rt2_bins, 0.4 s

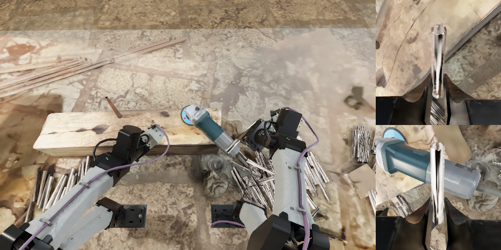R 271 -239 129, 57 26 -78, -46 -69 -56, 15. L 263 160 77, 63 -15 -77, -65 -64 -41, 15. Camera 11 -44 808, 42 1 -91, 0 -100 -1

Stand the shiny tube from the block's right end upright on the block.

0 149 169 136 114 105 158 255 141 135 138 108 112 145 255
